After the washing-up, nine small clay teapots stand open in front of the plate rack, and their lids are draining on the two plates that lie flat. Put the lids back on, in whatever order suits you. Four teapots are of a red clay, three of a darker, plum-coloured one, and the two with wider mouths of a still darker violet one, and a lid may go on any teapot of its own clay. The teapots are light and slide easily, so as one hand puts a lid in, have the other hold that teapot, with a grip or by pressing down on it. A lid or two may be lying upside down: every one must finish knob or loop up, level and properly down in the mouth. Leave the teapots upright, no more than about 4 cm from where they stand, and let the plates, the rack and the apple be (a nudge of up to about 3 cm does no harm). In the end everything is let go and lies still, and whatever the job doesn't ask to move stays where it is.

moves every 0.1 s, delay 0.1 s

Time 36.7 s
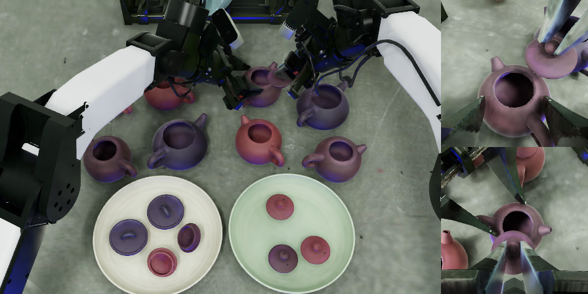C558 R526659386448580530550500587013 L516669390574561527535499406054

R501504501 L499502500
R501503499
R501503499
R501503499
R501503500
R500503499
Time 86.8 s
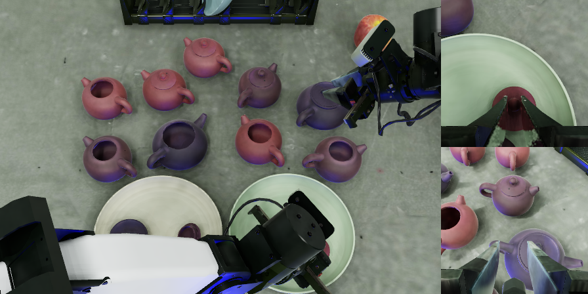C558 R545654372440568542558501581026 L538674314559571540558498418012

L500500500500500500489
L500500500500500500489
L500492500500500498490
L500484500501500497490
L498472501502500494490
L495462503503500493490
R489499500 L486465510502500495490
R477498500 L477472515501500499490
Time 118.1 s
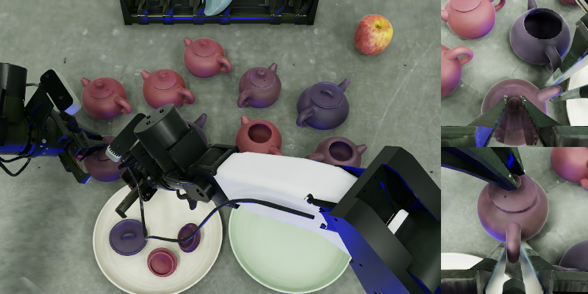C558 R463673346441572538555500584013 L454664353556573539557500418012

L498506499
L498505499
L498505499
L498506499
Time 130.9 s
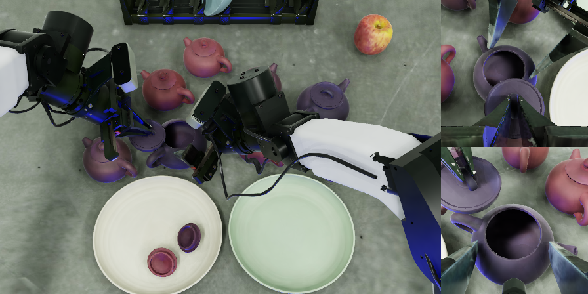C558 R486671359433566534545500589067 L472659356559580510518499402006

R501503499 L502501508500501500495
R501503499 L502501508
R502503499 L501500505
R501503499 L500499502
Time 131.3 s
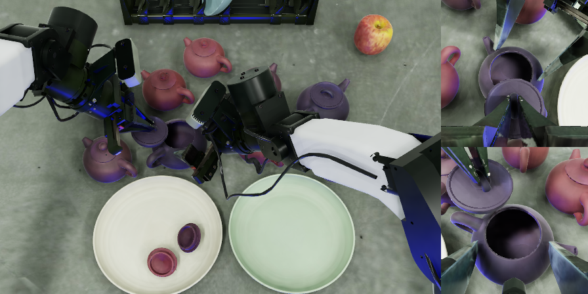C558 R486671359433566534545500589067 L473660358558581509518498402006

R501503499 L500499502
R501503499 L500499502
R502503499 L500499502
R502503499 L500499502
R501503499
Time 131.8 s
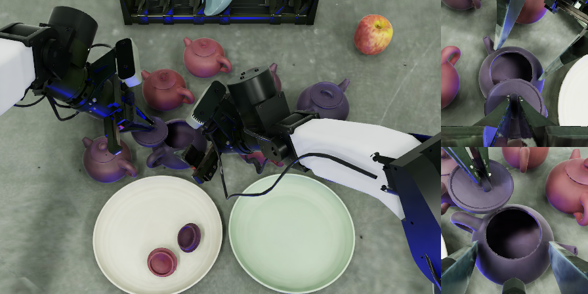C558 R486671359433566534545500589067 L473660358558581509518498402006

R501503499
R501503499
R502503499
R501503499
R501503499
R501503499
R501503499 L512502502
R501503499 L521504505499500500495
R501503499 L524505505
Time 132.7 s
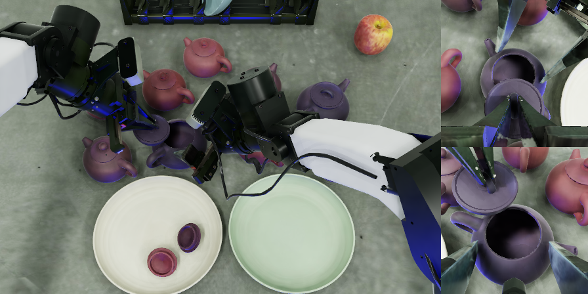C558 R486671359433566534545500589067 L475660359559580509517499401006

R501503499 L518504505
R501503499 L512503505
R501503499 L507506503
R501503499 L503509502
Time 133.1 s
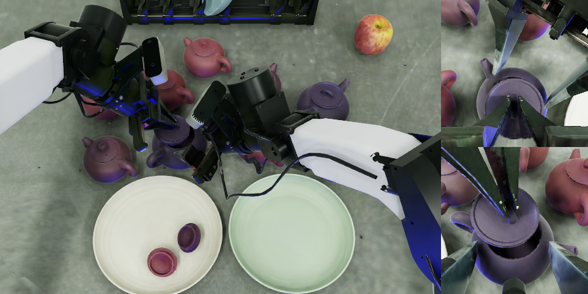C558 R486671359433566534545500589067 L482662360559580508516498401006

R501503499 L501510502
R501503499 L501510501501499497495
R501503499 L501509500502499492495
R501503499 L500509500502499489495
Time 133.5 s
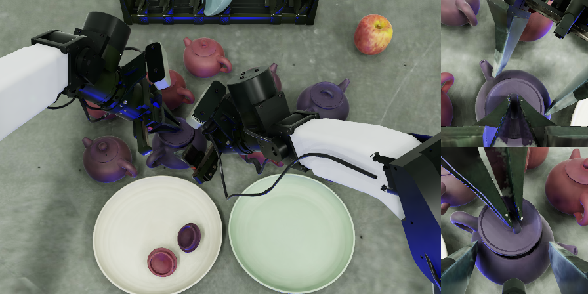C558 R486671359433566534545500589067 L483665361562578509516499401006

R501503499 L497508499501498492495
R501502499 L497504500500498497495
R501502499 L497503500
R501502499 L497503499
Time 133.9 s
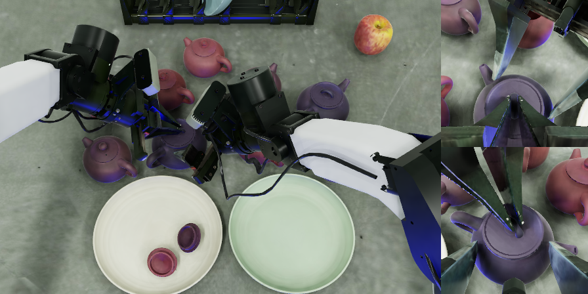C558 R486671359433566534545500589067 L483666361570571510516499401006

R501502499 L497503500
R501502499 L497503500
R501502499 L497503499
R501502499 L498503499
R501502499 L499502499
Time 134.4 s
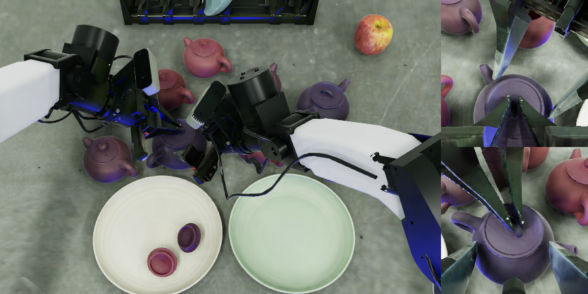C558 R486671359432566534545500589067 L483666361570571511517498401006

R501502499 L498502499
R501502499 L499502499
R501502499 L499502500
R501502499
R501502499
R501502499
R501502499
R501502499 L499501500500500500515
R501502499 L499501500500500500515
R501502499 L500499500500500499511
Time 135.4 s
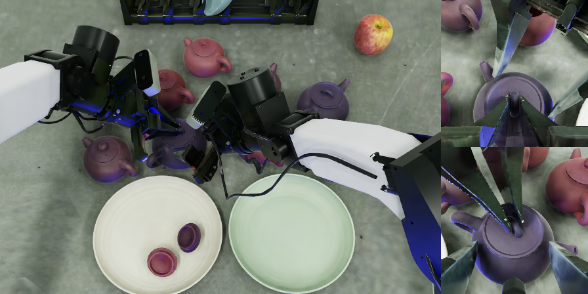C558 R486671359432566534545500589067 L483667361569572511518498402014

R501502499
R501502499
R501502499
R501502499
R501487500503500501500 L495489499504501499500
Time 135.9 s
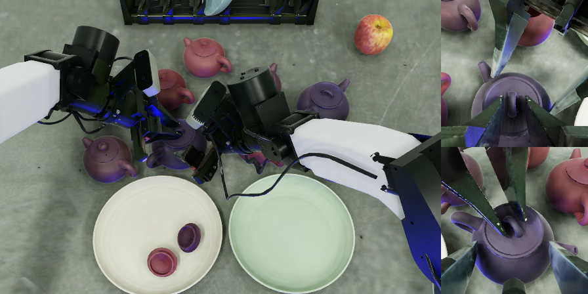C558 R486671359432566534545500589067 L483667361569572510518498402019

R500471500505500503500 L489478498507500498500
R503459499507500505500 L493474496506501497500
R501443502512498510500 L502473495506502496500
R502443502506499515500 L507482494503503496500
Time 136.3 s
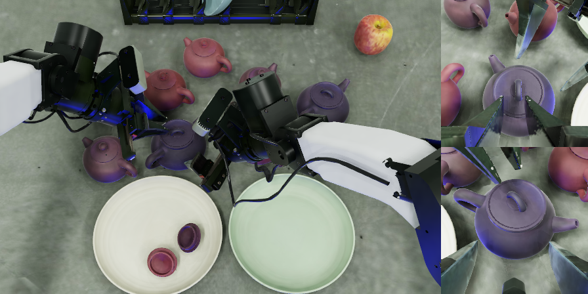C558 R492670355437571533548501588067 L478662360567572516520503402020

R503450498498499518500 L507488497502503497500
R503455494493499520500 L506491498501503497500
R503455492492499521500 L506491499501503497500
R502455493493499521500 L509489485500502502500
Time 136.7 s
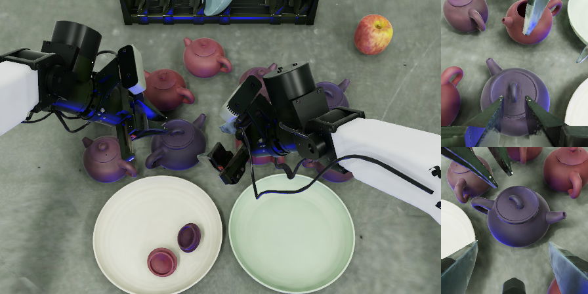C558 R497662351430566528549517585067 L478661359567572516520504402020

R502457493494499520500 L511488470498501508500
R499461497498499516500 L510490470497501509500
R500461497498499516500 L507495470496500511500
R502460495497499517500 L505499465495498513500
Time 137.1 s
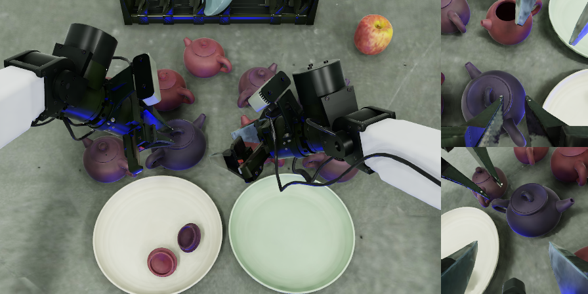C558 R501657346422559520548537579067 L481658351559579514518504402020

R502462497499498516500 L506498468495499510500
R502463496499498516500 L506499469495499510500
R504462494498499517500 L506503466495498512500
R502462496500499515500 L507501469496499511500
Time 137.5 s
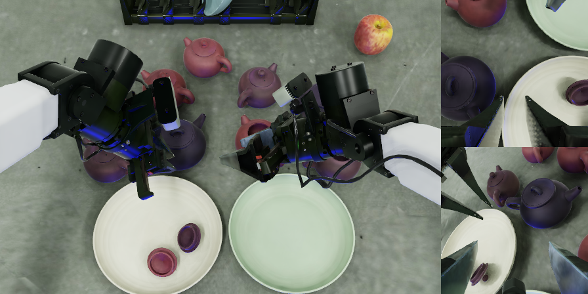C558 R505654342415551514545554571067 L482659339545589511519502402020

R503462497500498515500 L506504470496498511500
R505462495499498516500 L505507468495498512500
R505465496500498515500 L506506471495499510500
R503466496501498514500 L504508476496498509500
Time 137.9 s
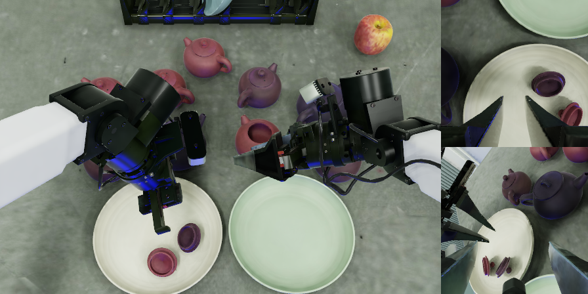C558 R509650338410543510540569561067 L484662327528596507520501402020

R503467496502498514500 L503511479497498509500
R503467497503498513500 L504512480496498508500
R502468499505498511500 L504510484496498506500
R500470501507498510500 L503507488497499504500
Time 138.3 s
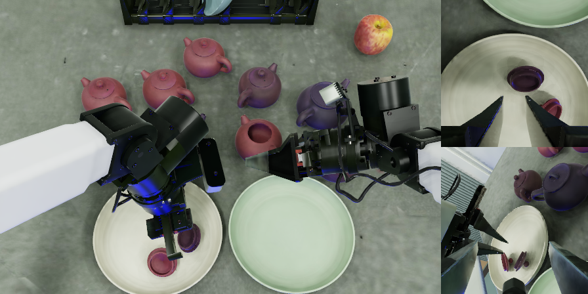C558 R512647335407535508534579552067 L485666320516599504521501402020

R501472500507498510500 L502503493
R502472499507498510500 L502500496
R502472499507498510500 L503499498
R502472500507498509500 L503499498
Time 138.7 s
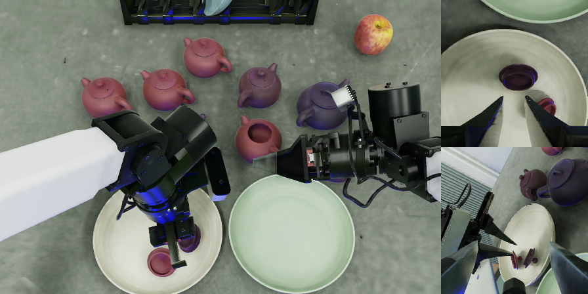C558 R514646333405530508530583546067 L485667318513599503522500402020

R502473500507497509500 L503499498
R502473499507497509500 L503499498
R501474499508497508500 L503499498
R499474501510497507500 L503499498
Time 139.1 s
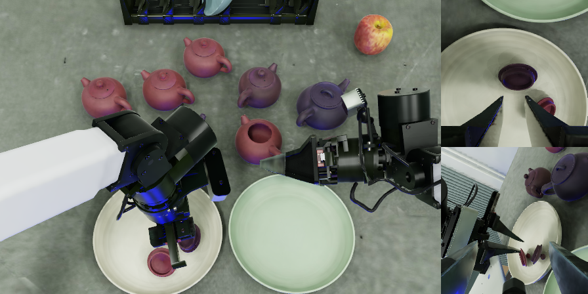C558 R516645331404526507526587541067 L485667318513599503522500402020

R498475503512497506500 L502499499
R498476503512497505500
R498476503512497505500
R498476503512497505500
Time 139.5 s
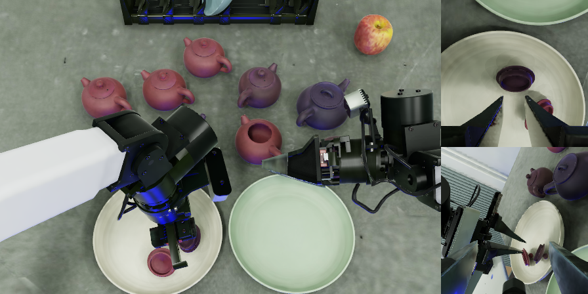C558 R516644331403524507525588541067 L485667317513599502522499402020

R498482504510498504500
R499489503506499502500
R499494501
R499497500
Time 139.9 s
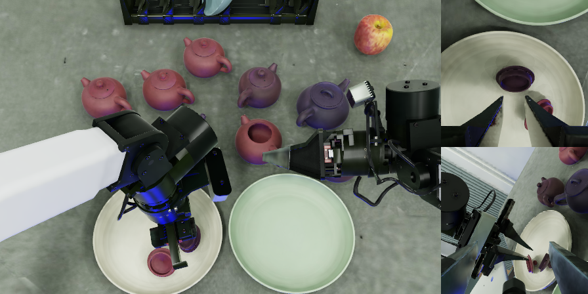C558 R516639332402520507521585549067 L485667317514599502522499402020

hold
hold
hold
hold
